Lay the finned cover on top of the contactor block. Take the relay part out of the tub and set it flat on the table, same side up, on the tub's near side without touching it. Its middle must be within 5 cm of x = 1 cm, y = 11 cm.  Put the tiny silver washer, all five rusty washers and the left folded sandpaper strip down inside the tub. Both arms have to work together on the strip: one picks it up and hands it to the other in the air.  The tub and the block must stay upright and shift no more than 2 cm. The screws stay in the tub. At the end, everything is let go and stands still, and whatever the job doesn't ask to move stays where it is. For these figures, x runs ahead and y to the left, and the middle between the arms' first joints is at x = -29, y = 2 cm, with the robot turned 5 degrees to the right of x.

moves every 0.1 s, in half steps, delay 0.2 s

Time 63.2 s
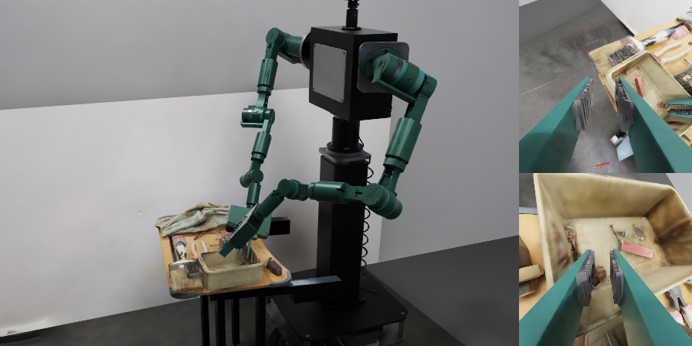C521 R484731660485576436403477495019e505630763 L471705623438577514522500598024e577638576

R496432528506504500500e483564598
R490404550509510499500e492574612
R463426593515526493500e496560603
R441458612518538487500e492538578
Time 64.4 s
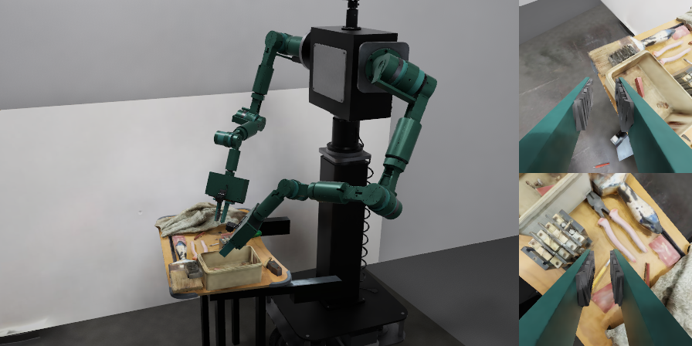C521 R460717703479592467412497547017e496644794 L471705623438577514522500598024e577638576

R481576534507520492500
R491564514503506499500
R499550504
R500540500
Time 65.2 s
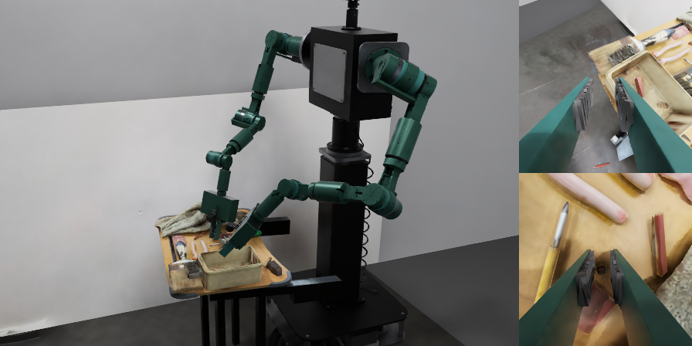C521 R454740716483596480423499564017e495643790 L471705623438577514522500598024e577638576

hold
R499506497
R500512496
R500510496
R501506498
R501504498
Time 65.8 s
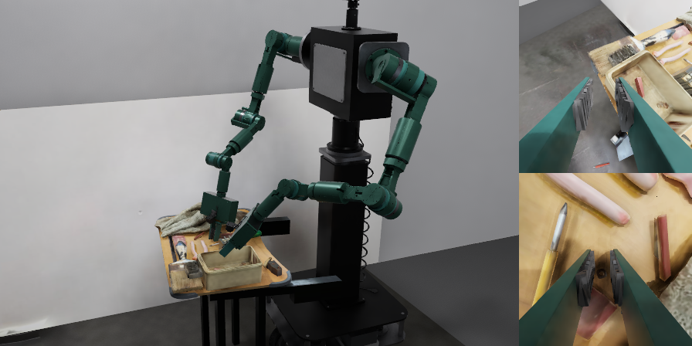C521 R453742715482596480423499564017e495642789 L471705623438577514522500598024e577638576

hold
hold
hold
hold
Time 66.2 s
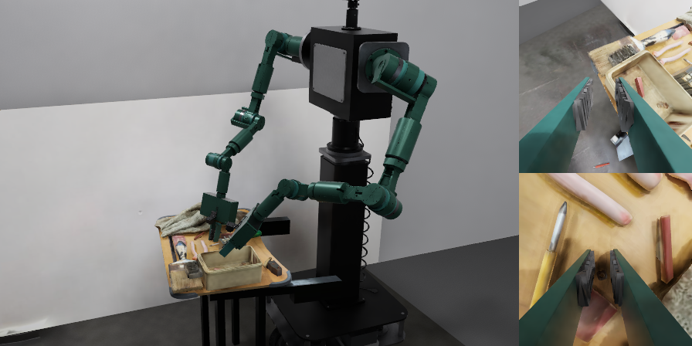C521 R453742715483596480422499563017e495642788 L471705623438577514522500598024e577638576

hold
R498500499498500499492
R498500499498500499491
hold
hold
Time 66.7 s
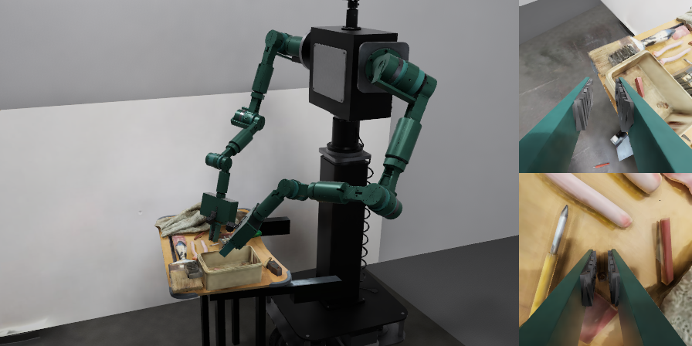C521 R453742714482596479422500563012e495642788 L471705623438577514522500598024e577638576

hold
hold
R500500500500500500506
hold
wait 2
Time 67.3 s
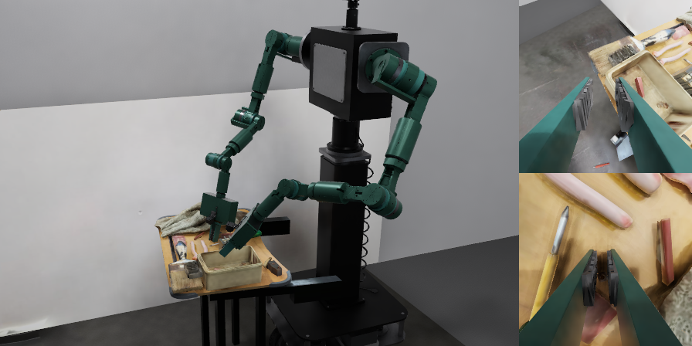C521 R453742714483596479422500563012e495642789 L471705623438577514522500598024e577638576

R500484500
R500468500
R522444499
R545428500
R575436498499496502500
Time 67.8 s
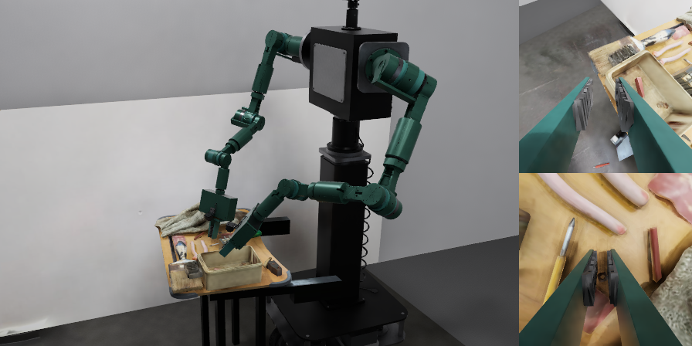C521 R453737714482596478423500563012e496643791 L471705623438577514522500598024e577638576

R598450496
R607458489499496502500
R605456475497494501500
R590466448493482506500
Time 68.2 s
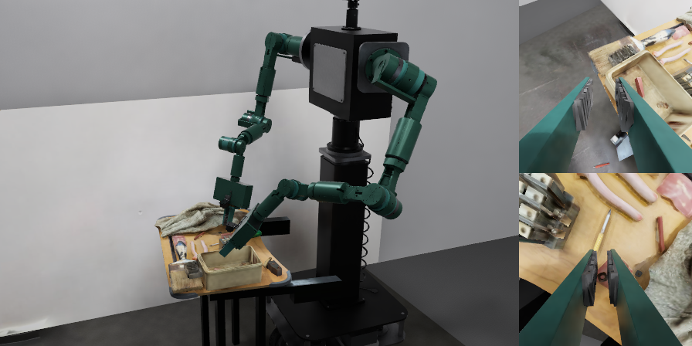C521 R470724713482596478422499562012e503647796 L471705623438577514522500598024e577638576

R573476425489470513500
R560484407486468516500
R552488400486468514500
R539488395486466516500
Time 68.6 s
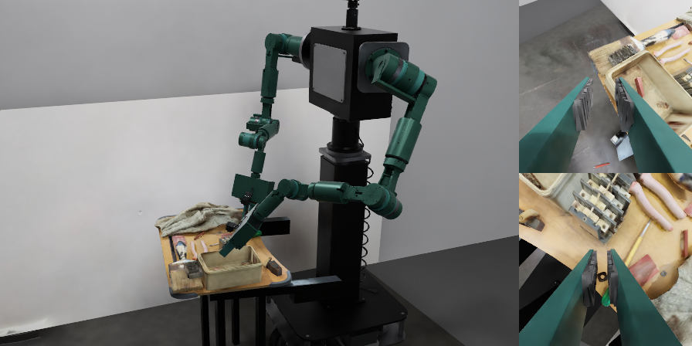C521 R487718701480593469413497550012e511648793 L471705623438577514522500598024e577638576

R532490392486466516500
R495496394482458521500
R463498392476448525500
R447512414479452522500e420460464
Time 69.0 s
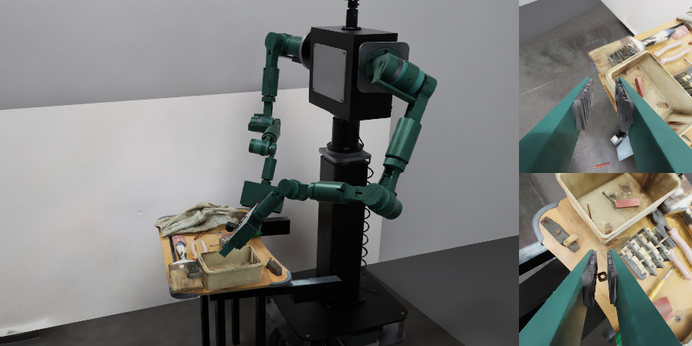C521 R495717682479588457405492530012e513645785 L471705623438577514522500598024e577638576

R446520428482460519500e426450453
R460540457491480512500
R482558480
R500552487
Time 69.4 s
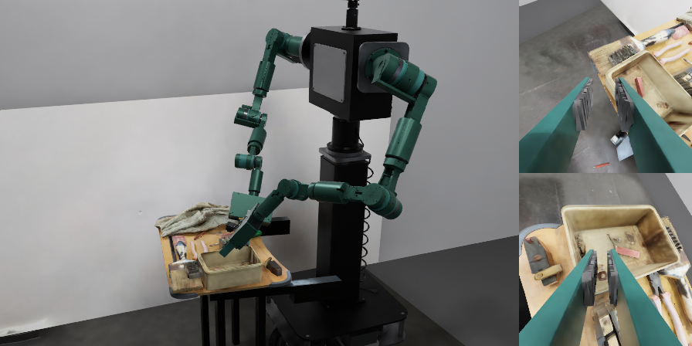C521 R485721662484576437403477496012e499636775 L471705623438577514522500598024e577638576

R500528489
R500514489
R503510499498504495500e531510497
R503510503500504494500
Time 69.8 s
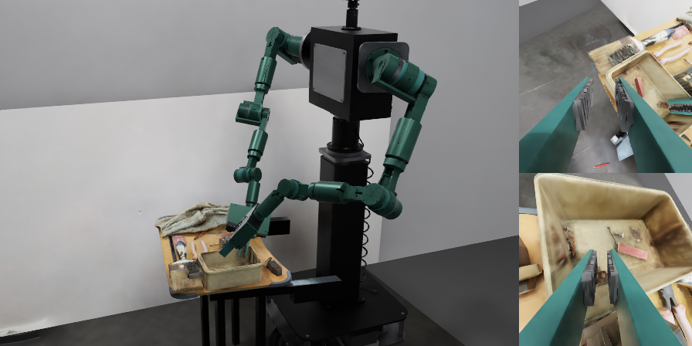C521 R483729660484575436404474494012e502628763 L471705623438577514522500598024e577638576

hold
hold
hold
hold
